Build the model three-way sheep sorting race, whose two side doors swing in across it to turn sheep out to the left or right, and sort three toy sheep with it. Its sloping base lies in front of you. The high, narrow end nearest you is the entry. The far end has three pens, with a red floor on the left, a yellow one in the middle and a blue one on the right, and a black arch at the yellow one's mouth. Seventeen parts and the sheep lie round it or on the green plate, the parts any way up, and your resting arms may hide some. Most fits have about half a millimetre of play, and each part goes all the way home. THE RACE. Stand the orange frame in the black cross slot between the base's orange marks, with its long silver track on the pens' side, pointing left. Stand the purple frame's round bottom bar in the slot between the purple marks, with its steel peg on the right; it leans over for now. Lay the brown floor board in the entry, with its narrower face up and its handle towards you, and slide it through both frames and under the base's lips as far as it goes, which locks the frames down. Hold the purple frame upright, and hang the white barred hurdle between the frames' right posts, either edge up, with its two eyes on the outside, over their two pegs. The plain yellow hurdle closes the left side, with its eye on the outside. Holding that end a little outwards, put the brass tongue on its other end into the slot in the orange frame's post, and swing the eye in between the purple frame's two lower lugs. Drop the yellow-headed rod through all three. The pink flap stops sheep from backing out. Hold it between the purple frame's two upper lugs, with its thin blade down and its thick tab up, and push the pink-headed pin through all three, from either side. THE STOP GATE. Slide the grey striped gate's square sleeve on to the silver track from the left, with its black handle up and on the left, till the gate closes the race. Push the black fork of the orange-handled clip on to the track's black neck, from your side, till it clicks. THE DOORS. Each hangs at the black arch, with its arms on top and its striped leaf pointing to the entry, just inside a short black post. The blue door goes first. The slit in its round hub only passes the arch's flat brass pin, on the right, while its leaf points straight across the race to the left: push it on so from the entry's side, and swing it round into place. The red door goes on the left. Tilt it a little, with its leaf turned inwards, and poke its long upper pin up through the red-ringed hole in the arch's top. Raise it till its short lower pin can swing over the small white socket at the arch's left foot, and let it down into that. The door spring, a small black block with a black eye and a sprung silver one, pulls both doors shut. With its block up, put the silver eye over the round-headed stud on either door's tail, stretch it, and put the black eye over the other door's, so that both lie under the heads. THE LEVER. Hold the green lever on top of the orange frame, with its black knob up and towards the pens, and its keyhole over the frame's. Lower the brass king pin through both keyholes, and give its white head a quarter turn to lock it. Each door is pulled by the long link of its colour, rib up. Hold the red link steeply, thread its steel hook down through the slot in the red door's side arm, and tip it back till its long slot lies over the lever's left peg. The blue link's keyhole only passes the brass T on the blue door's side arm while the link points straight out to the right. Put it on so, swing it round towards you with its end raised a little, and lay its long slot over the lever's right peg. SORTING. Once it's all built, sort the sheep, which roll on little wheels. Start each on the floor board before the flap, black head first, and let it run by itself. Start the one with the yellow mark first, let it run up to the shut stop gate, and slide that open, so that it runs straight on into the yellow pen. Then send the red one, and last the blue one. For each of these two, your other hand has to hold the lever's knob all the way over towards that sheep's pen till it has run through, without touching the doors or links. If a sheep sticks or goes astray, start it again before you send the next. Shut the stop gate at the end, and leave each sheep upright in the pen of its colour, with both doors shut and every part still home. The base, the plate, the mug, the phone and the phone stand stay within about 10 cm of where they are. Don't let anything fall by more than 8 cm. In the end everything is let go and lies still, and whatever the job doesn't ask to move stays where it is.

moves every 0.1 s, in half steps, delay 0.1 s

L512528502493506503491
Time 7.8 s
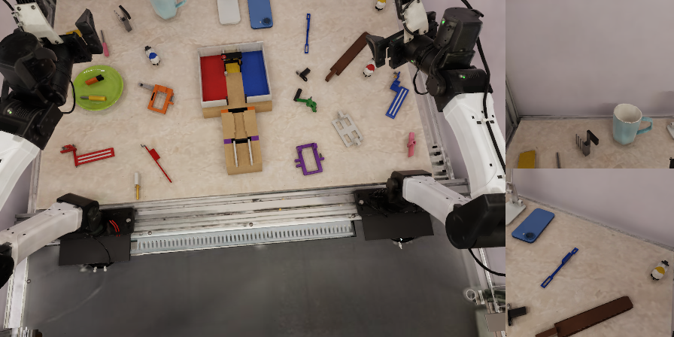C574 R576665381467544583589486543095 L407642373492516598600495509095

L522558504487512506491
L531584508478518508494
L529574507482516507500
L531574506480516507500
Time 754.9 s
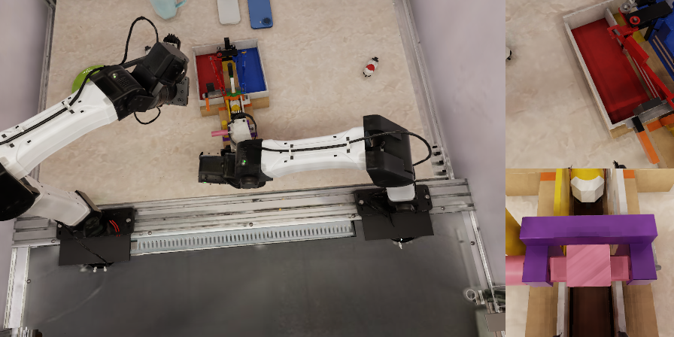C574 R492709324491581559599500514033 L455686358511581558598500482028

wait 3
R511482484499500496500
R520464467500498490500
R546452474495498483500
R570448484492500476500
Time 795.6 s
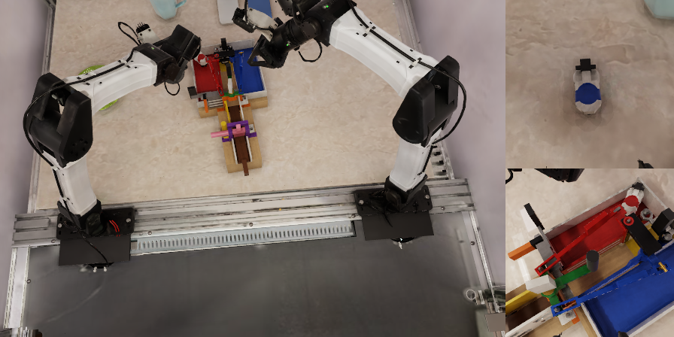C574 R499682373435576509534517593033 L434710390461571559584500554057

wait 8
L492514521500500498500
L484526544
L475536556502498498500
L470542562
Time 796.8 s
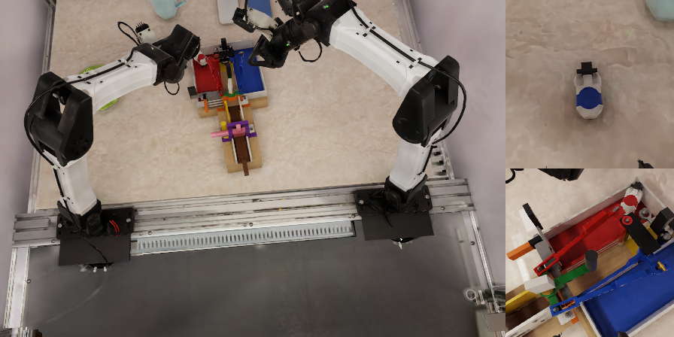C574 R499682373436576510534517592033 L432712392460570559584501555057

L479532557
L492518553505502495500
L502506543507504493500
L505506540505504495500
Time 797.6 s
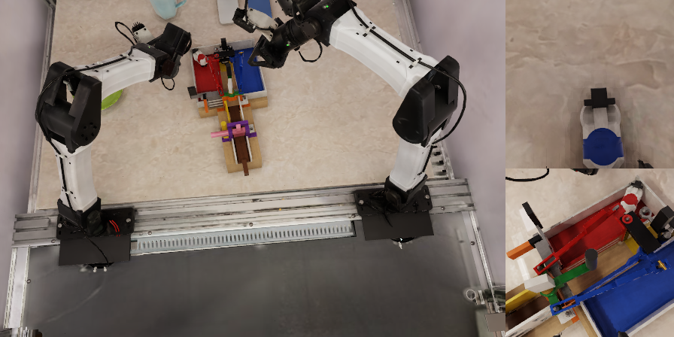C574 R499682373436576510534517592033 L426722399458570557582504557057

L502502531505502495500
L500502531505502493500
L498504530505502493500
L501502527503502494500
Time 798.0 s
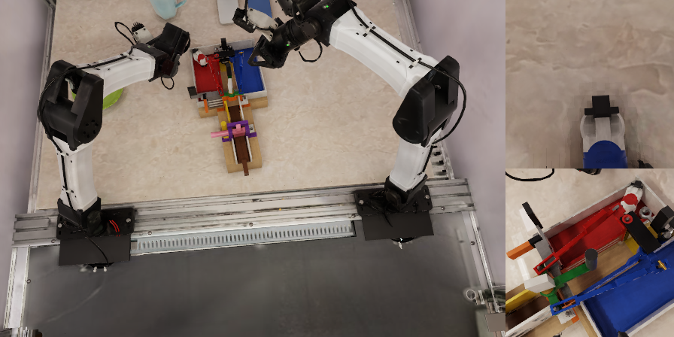C574 R499682373436576510534517592033 L425723401458570558582503557057

L502502523503502494500
L505500519
L509494518503502494500
L509492518503502494500
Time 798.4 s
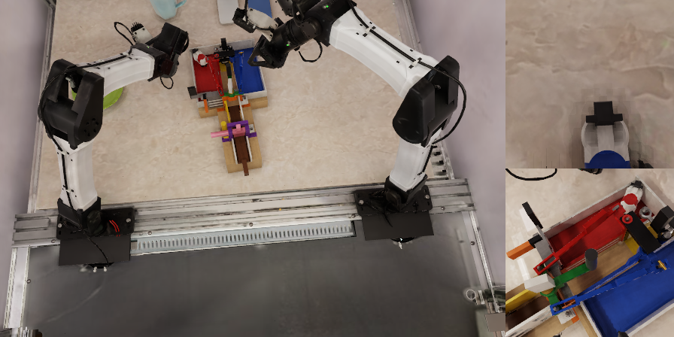C574 R499682373436576510534517592033 L424724402457570557582504557057

L507492518503502494500
L507492516503502494500
L504496511
L501500506
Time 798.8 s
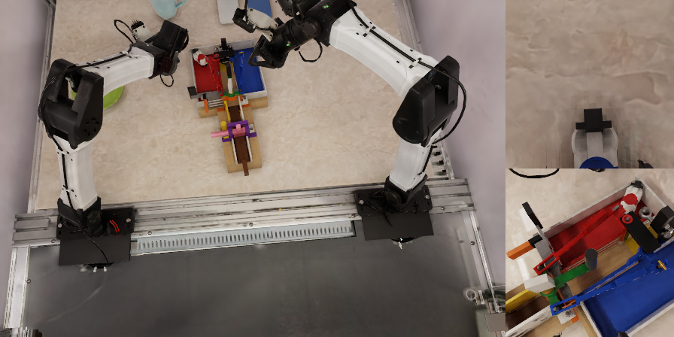C574 R499682373436576510534517592033 L425723403459570558583501556057

hold
hold
hold
L500498500500500500460
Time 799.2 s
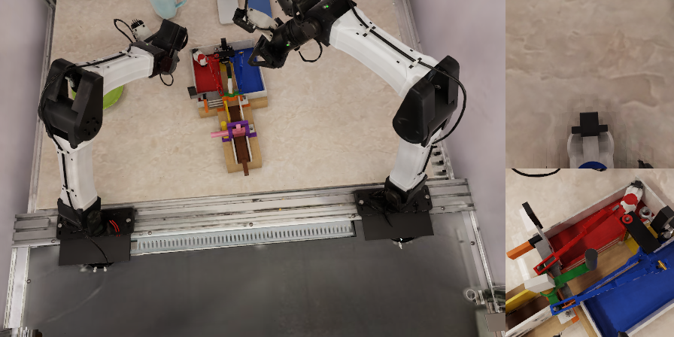C574 R499682373436576510534517592033 L425723404460571558583501556057

L500500500500500500460
L500500500500500500470
L500500500500500500488
L500500500500500500489
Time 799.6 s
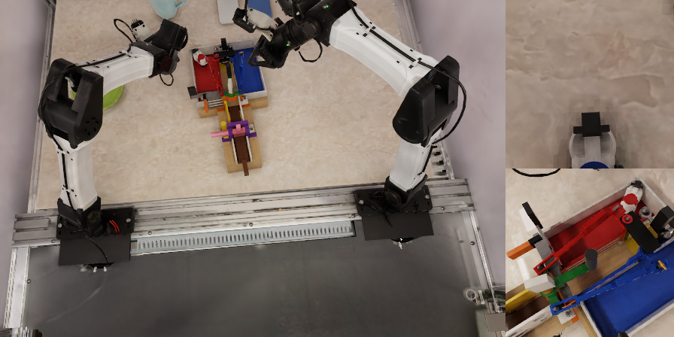C574 R499682373436576510534517592033 L425723404460571559583501556025

L500500500500500500489
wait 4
L501478496498500502490
L499454492494500501490
L508418491499504494490
L515386486503506484490
L520356467509510473490
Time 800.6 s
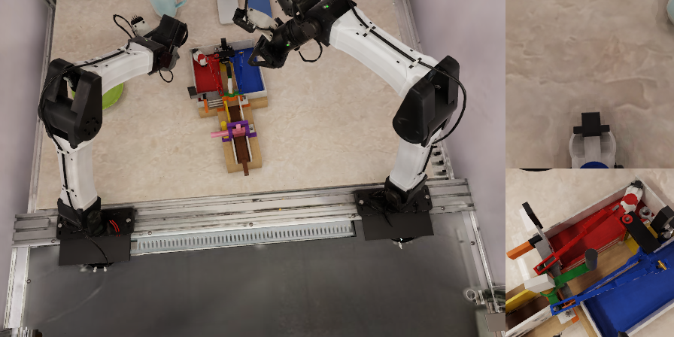C574 R499682373436576510534517592033 L426720404461572557583501555025

L525326454517512464490
L519356461516508470490
L534400449509510475490
L551454442499512482490
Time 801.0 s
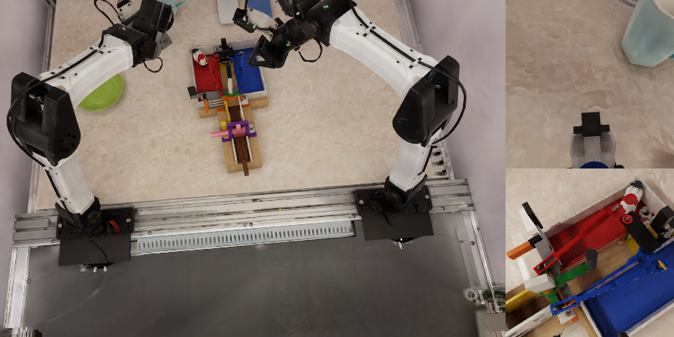C574 R499682373436576510534517592033 L429697402474571566585484550025

L568482431491514482490
L558482438493512484490
L563466436497512483490
L560458438499510484490
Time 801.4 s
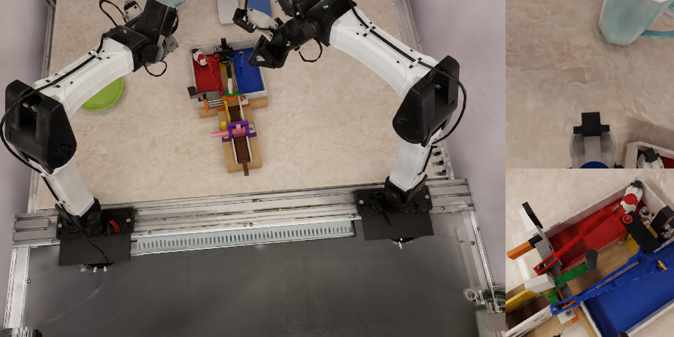C574 R499682373436576510534517592033 L439695395485574565587479544025

L570460430497510483490
L556468439496508487490
L558470438496508487490
L558464438497508485490
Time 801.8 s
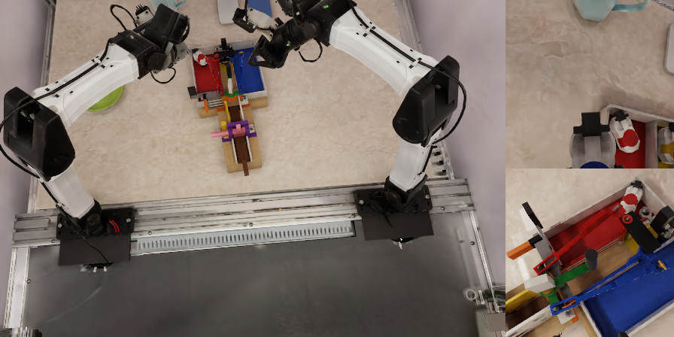C574 R499682373436576510534517592033 L447693388491576564588476540025

L568458431497508483490
L553454443499506486490
L558452439499508486490
L554454437497506485490
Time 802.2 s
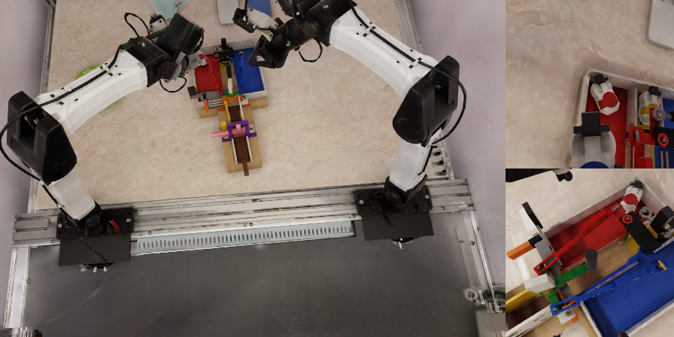C574 R499682373436576510534517592033 L456693381497579562590475536025

L560456426495508485490
L548458436496506487490
L550458430496508487490
L546458429494506487490
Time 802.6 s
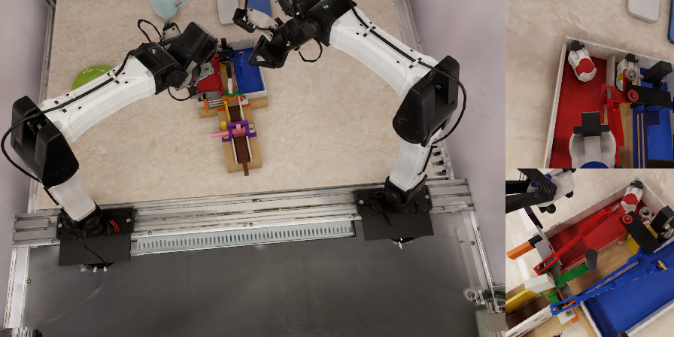C574 R499682373436576510534517592033 L465691373503581559590473533025

L552458418494508487490
L541458432496506487490
L540460426494506489490
L536460423494506489490
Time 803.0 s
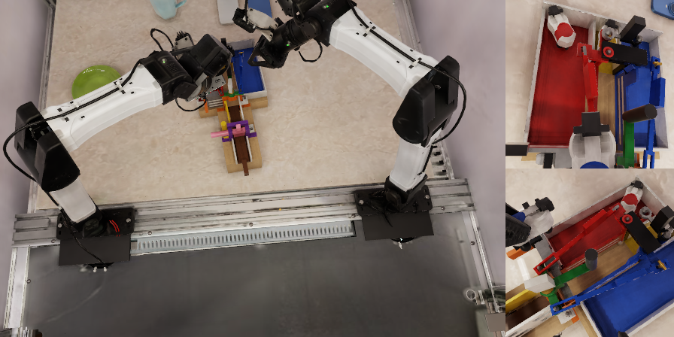C574 R499682373436576510534517592033 L473690364508582556591471529025

L542458414492506488490
L532464427494506491490
L531464420493506493490
L525466419491504492490
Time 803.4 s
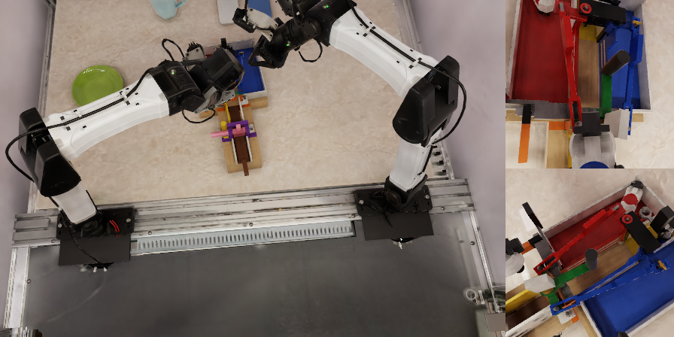C574 R499682373436576510534517592033 L480688354513584553592470526025

L529464410491506492490
L520468424491504492490
L517470418491506494490
L514470415490504498490
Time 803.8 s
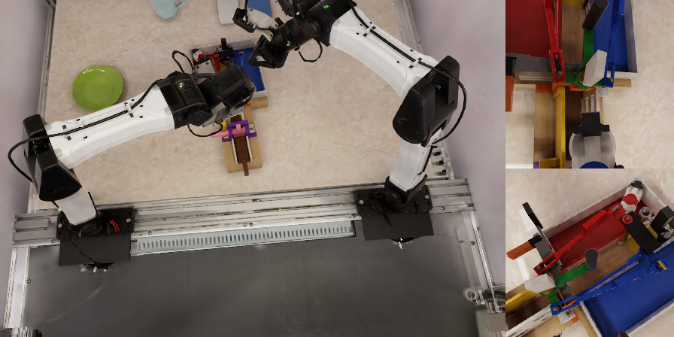C574 R499682373436576510534517592033 L486687344516586549593470523025

L516468403490506498490
L511470421492504499490
L505482418491506504490
L495488416492504511490
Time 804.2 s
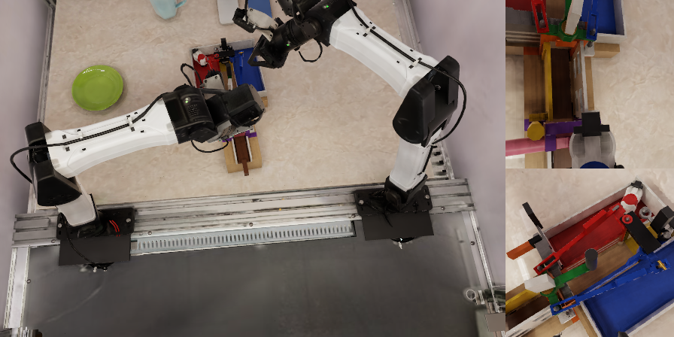C574 R499682373436576510534517592033 L491684331519587545594470518025

L495490418492504513490
L501506419496506524490
L501528429497504536490
L496548465502500545490
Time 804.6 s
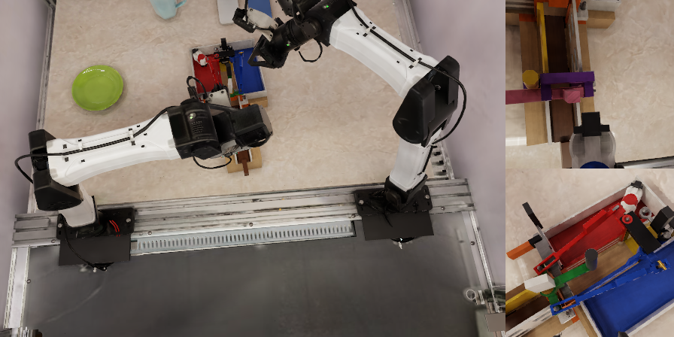C574 R499682373436576510534517592033 L494683320517590541596475515025

L489560494507496550490
L477558512510494545490
L475548516512494535490
L472526511510496524490
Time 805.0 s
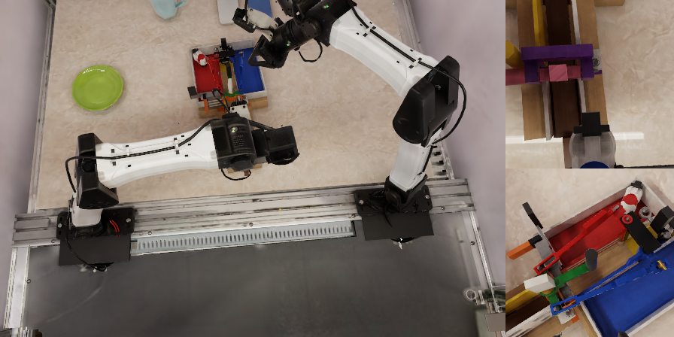C574 R499682373436576510534517592033 L497693319503591541599491514025

L476516508509496516490
L477514506508496512490
L479518504508496512490
L477524504506496511490
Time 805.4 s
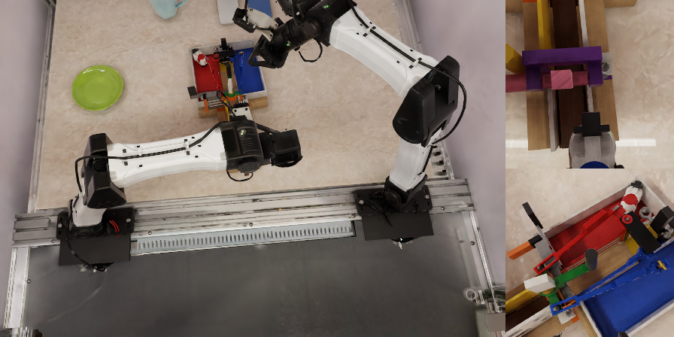C574 R499682373436576510534517592033 L496696320498591542599496514025

L477526504506496511490
L479526502506498509490
L479524502506498509490
L479522502506498509490
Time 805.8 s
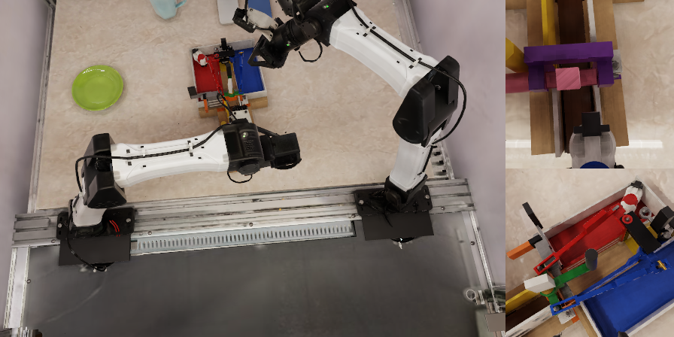C574 R499682373436576510534517592033 L496699320496591542599498514025

L479514504507498507490
L479508504507498507490
L479504502507498507490
L481498503507498507490
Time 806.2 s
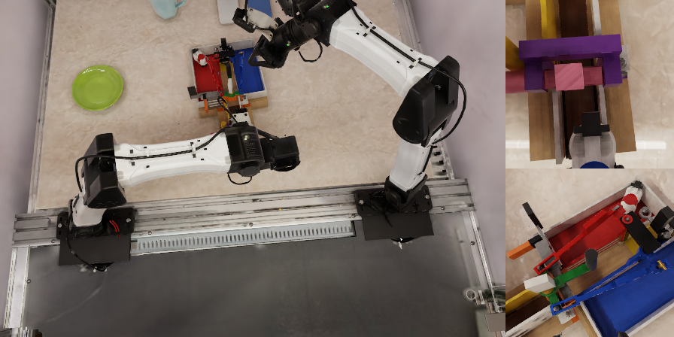C574 R499682373436576510534517592033 L495702320495590542599499514025

L481496503507498507490
L481496503507498507490
L483496503505498505490
L486496501503498505490
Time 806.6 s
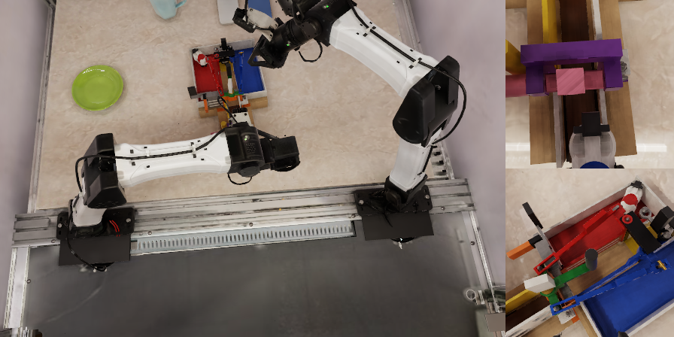C574 R499682373436576510534517592033 L494702320494590544599500515025

L488496500
L492492499
L494492497
L494492499
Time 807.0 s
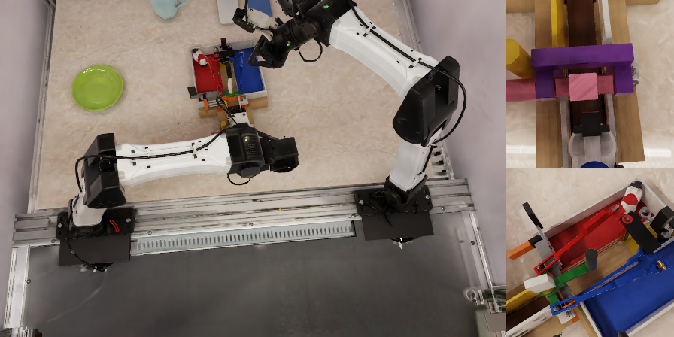C574 R499682373436576510534517592033 L493703321492589545599501516025

L496492497
L498492500
L500494498
L502494498
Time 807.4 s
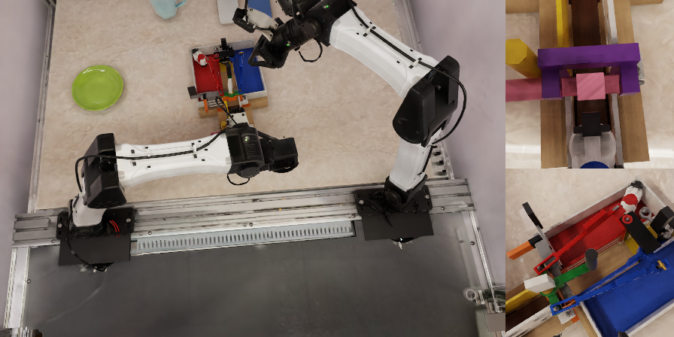C574 R499682373436576510534517592033 L493703321491589545599502516025

L502494498
hold
hold
hold
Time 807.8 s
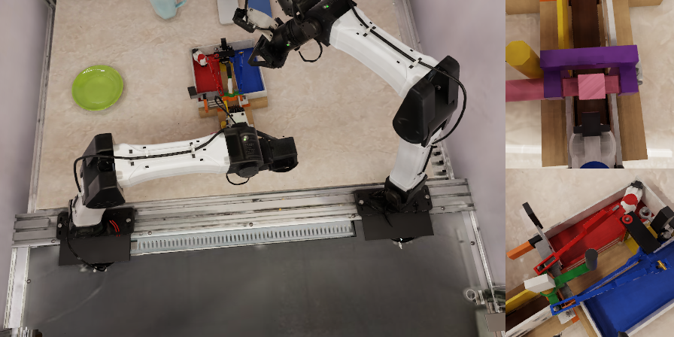C574 R499682373436576510535517592033 L493702321492589545599501516025

R476516508500506498500
R452532516501512496500
R454534520501512496500
R443552520499512496500
R446574518495512493500
R460568519495510493500
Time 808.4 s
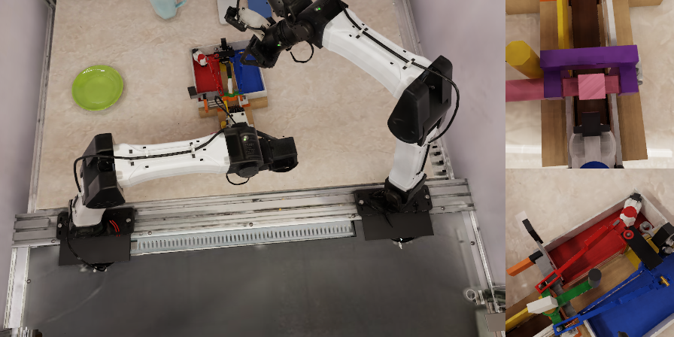C574 R493683374436576513538516591033 L493702321492589545599501516025

R458564519497508495500
R460556517499506496500
R466546518500506498500
R465552516
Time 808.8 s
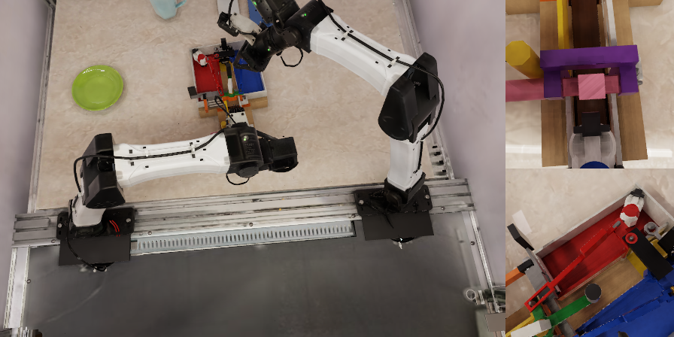C574 R489688376437577514540517590033 L493702321492589545599501516025

R469554513499504496500
R473554513499504496500
R473554511497504495500
R476552510
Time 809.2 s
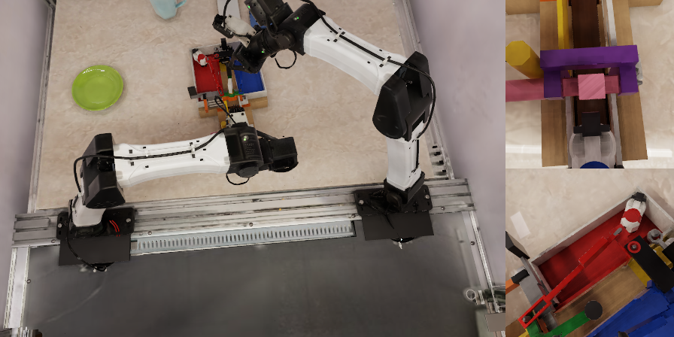C574 R487691376438577514541517590033 L493702321492589545599501516025

R476548510
R476550510
R476552508
R478548508
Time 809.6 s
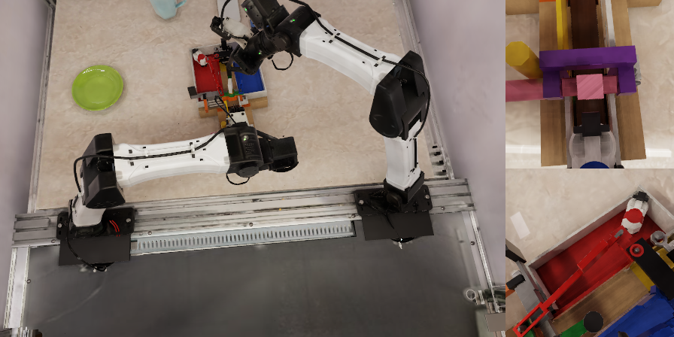C574 R485693377438577514541517589033 L493702321492589545599501516025

R482544507
R485540505
R487540506
R487540506
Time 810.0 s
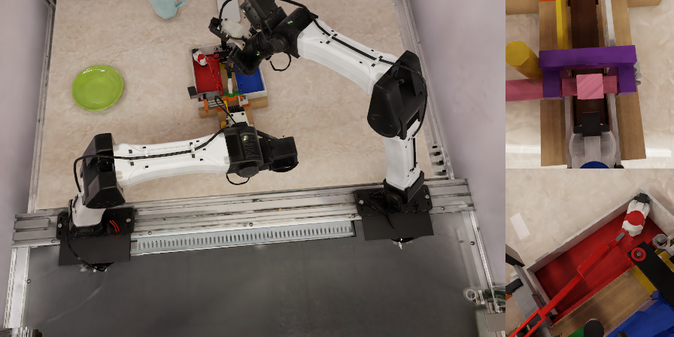C574 R484693377437577514541517589033 L493702321492589545599501516025

R489540506
R489536504
R493522503
R498504502
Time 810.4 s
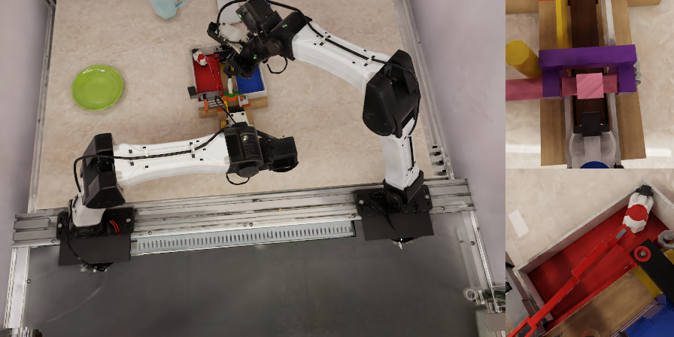C574 R483698377439578514542517589033 L493702320492589545599501516025

R500494502
R500492502
R500492500
R502494500
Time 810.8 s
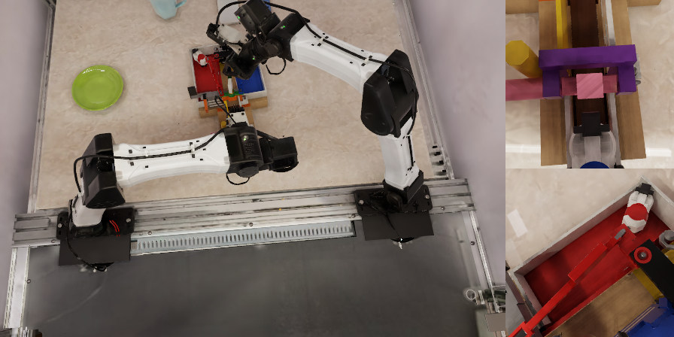C574 R482699378439578514543517589033 L493702320492589545599501516025

R502494498
R502494498
R502494498
R502494498
R502494498
R502496498500498500473
R502494498500498500473
R502496498500498500483
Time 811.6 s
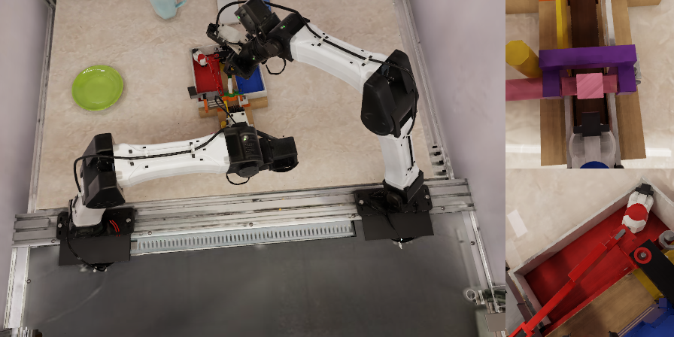C574 R482699378439578514543517589017 L493702320492589545599501516025

R502494500500498500494
R502496498500498500494
R502496498500498500494
R500496498
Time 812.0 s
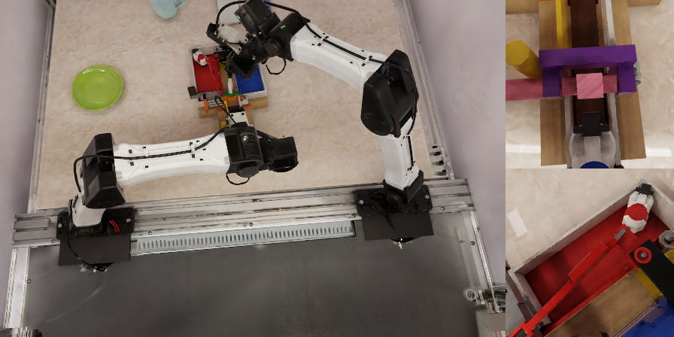C574 R482699377439578514543517589012 L493702320492589545599501516025

R500496498
R500496498
hold
hold
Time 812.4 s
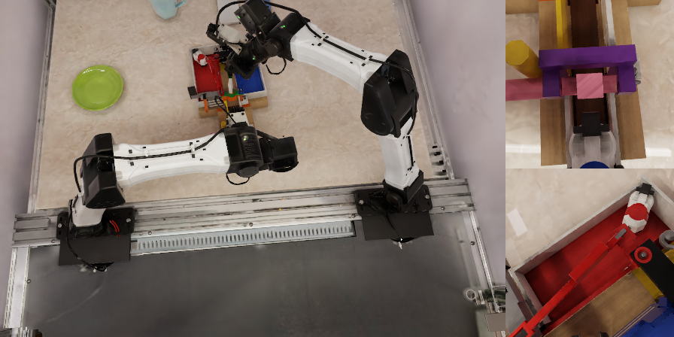C574 R483699377440578514542517589012 L493702320492589545599501516025

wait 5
R504498503500512500490 L500504502
R509498506500522498490 L500506502
R515498507501530496490 L502508502
R519498508501534496490 L502510502
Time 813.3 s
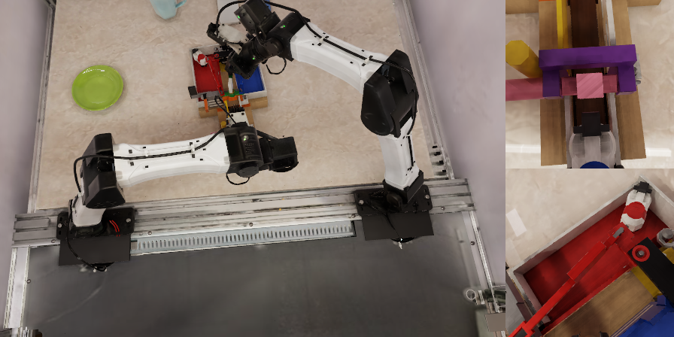C574 R483699378441579515544517588012 L493702320492589545599501516025

R521498506503536496490 L502512502
R521496506503536496490 L502514502
R521498506503538496490 L504516501500500498490
R521496506503538496490 L504518503
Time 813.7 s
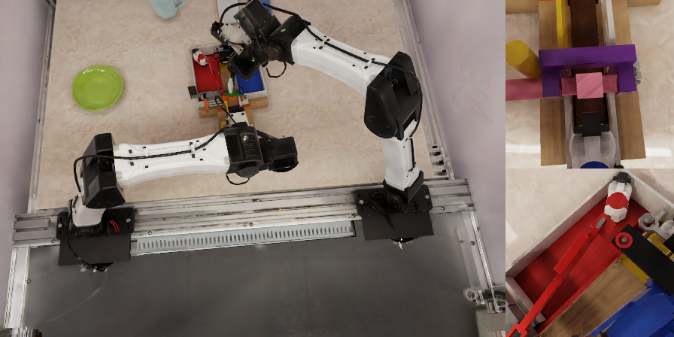C574 R485699378445581522555516582012 L493702320492589545599501516025

R524496504505538497490 L502522502502498500490
R524496504505538497490 L501524504
R522496500505534497490 L501524508
R519496497505530497490 L497526514504498503490
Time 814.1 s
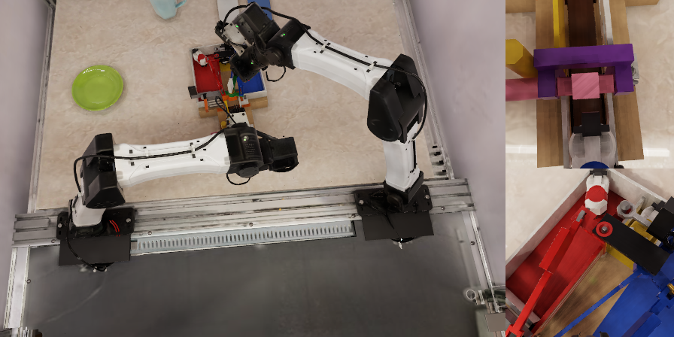C574 R487699378451582529566514574012 L494702321493589545599500516025

R514496499504524499490 L495526517506498503490
R512496500504518501490 L494526519508498503490
R510496500504514501490 L493526525509498504490
R508496499504512503490 L493522527512498502490
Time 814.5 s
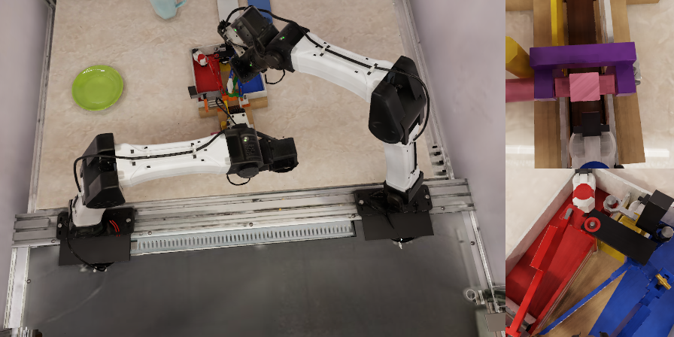C574 R488699378454583533571512569012 L494704321493589545599500516025

R508496499504510503490 L496520524513498505490
R508496499502508500490 L497520516515500505490
R508498501500508500490 L500516512516500503490
R508498501500506498490 L498518510515500505490
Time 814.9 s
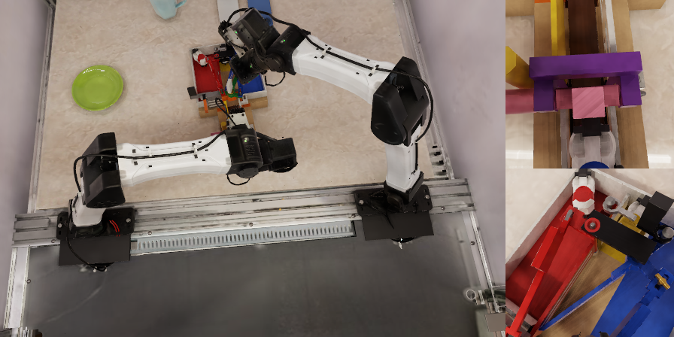C574 R488699377453581535572512568012 L493705323492587548599500516025

R508498501500506498490 L496518511515498505490
R508498501 L499516508516498503490
R508500501 L499520504515500505490
R506500501 L498524502515500505490
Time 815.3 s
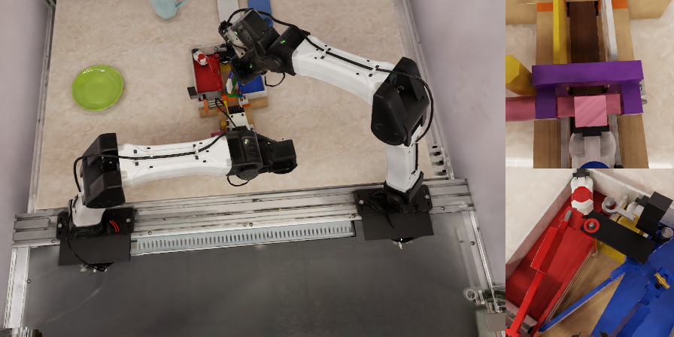C574 R488699377454581536573512567012 L493705323492585551599500517025

R506500501 L499522504517500505490
R504500501 L499522506517498505490
R504500501 L499522506517498505490
L497526504515500507490
